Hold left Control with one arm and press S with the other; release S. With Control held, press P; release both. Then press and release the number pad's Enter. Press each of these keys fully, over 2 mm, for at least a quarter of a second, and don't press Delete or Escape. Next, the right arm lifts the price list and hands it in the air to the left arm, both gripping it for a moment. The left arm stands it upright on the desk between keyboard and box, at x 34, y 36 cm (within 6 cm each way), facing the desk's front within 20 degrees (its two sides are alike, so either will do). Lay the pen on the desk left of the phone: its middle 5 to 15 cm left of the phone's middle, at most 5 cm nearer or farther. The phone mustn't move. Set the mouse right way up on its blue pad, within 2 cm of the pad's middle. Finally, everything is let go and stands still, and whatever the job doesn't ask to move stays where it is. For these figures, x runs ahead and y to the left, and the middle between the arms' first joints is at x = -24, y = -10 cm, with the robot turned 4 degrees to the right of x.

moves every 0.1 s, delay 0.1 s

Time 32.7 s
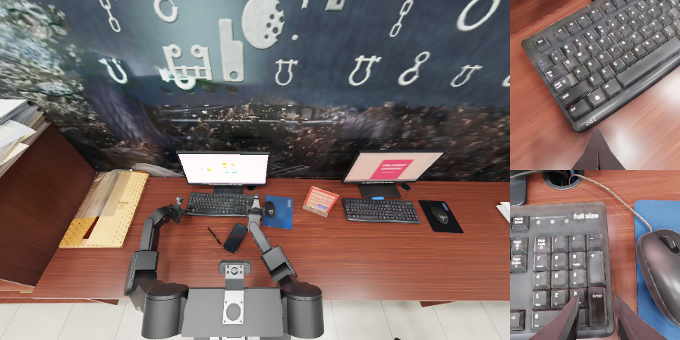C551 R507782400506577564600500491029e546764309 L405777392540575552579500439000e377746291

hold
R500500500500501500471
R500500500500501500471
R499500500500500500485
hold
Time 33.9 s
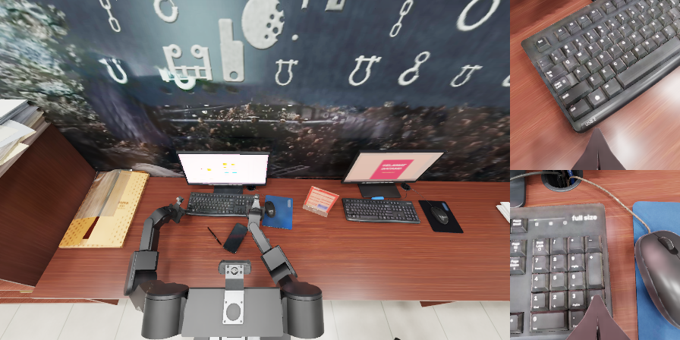C551 R507783400507576565600500490000e546764309 L405777392540575552579500439000e377746291

R501517496
R501517495e505501497
R501516495e506500498
R502512497
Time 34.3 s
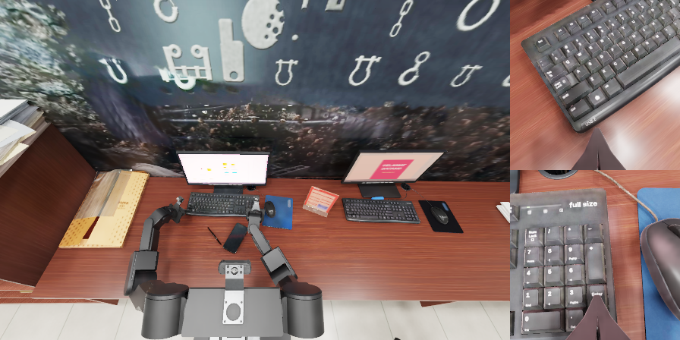C551 R507787399506576565599501490000e547765308 L405777392540575552579500439000e377746291

R504512496
R504513495
R504513495
R504512495
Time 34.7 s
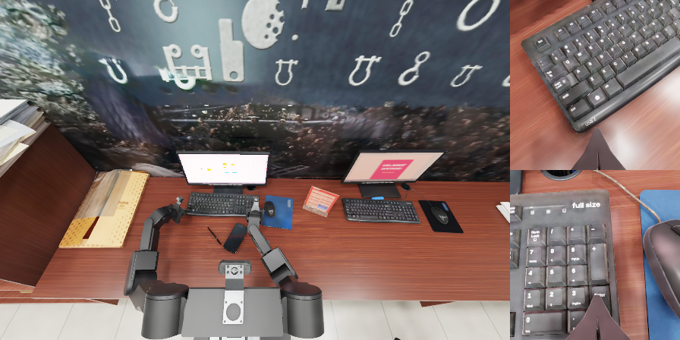C551 R506787400505575566600501490000e547765308 L405777392540575552579500439000e377746291

R504511495
R504505496
R504500496
R505490498e511495507
R506480500500499499500e514493509
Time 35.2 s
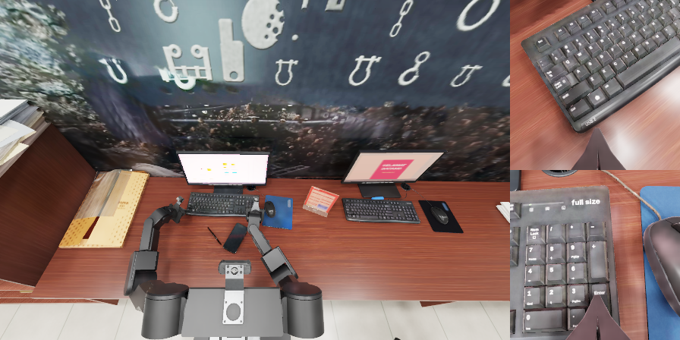C551 R507788398506578563599500490000e549764309 L405777392540575552579500439000e377746291

R513473503503496498500
R516467505505494499500
R524467505506491498500
R529470504506489498500
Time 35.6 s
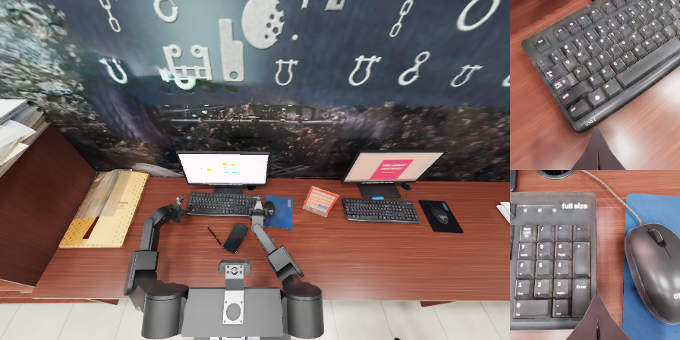C551 R512781398503577564600497499000e558762309 L405777392540575552579500439000e377746291

R535473502506490497500
R537473502506490497500
R536474502505489498500
R537474501505490498500
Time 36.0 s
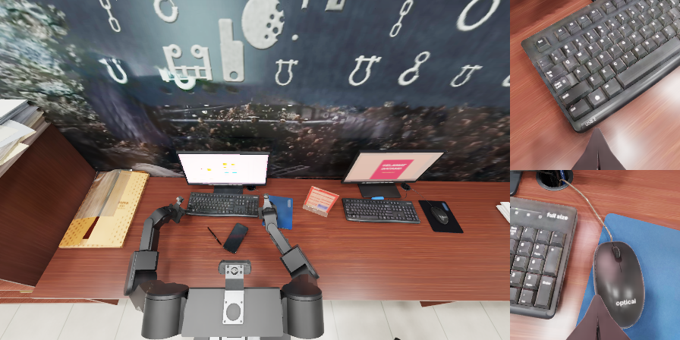C551 R525775398494575566598493516000e574757307 L405777392540575552579500439000e377746291

R537473501506490498500
R535473501506490498500
R537475501504491497500
R536475501504490497500
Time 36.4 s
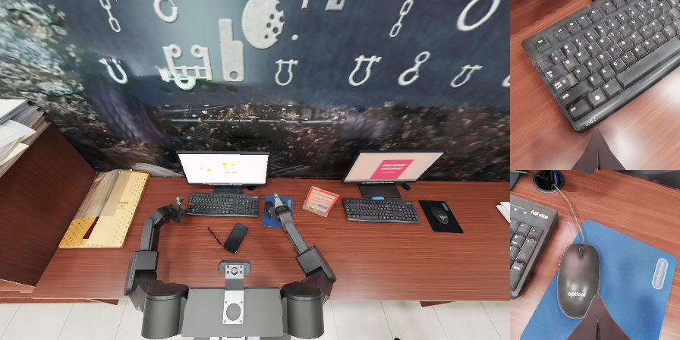C551 R538769398486573567594490531000e590749304 L405777392540575552579500439000e377746291

R536473502505490498500
R538474501504491498500
R538475501503492497500
R538477502503493497500e525477490
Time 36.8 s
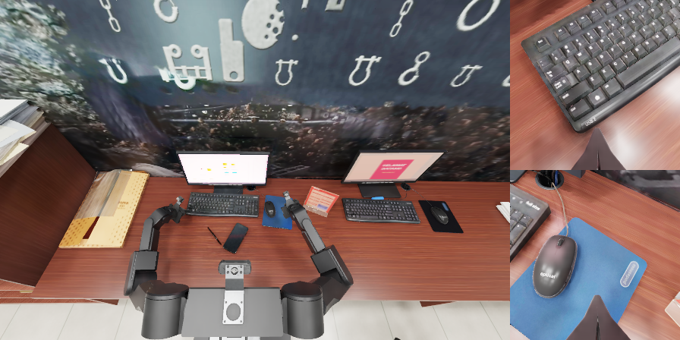C551 R551761397476571566588487546000e603740299 L405777392540575552579500439000e377746291

R539478502502493498500e523477491
R540481501500494499500
R543480502500495498500
R543479503501495499500
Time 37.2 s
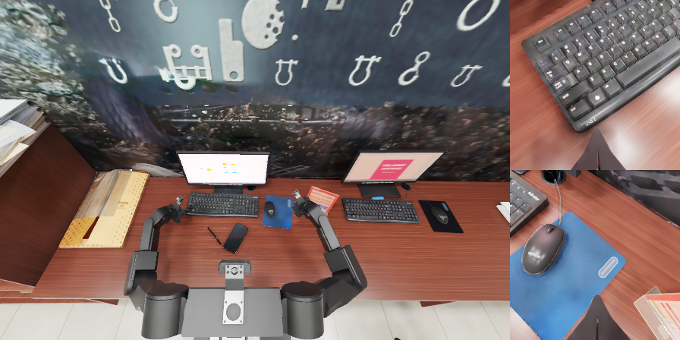C551 R561755396469571563581485556000e611732296 L405777392540575552579500439000e377746291

R542481502500495499500
R542482501499496499500
R542480502499497500500
R542480501499497500500
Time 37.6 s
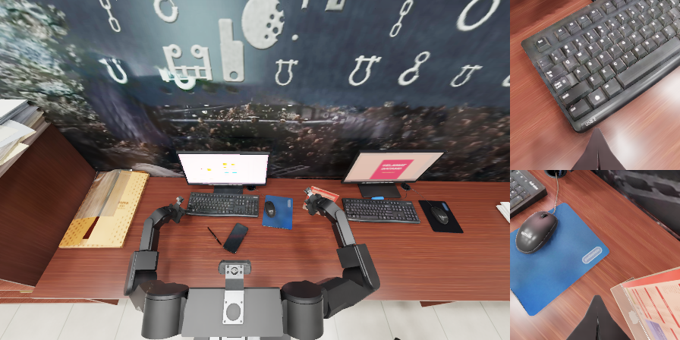C551 R576748395462573557574486566000e618720295 L405777392540575552579500439000e377746291

R542480501499498500500
R541481501498498500500
R541482501497498500500
R541483501497499501500
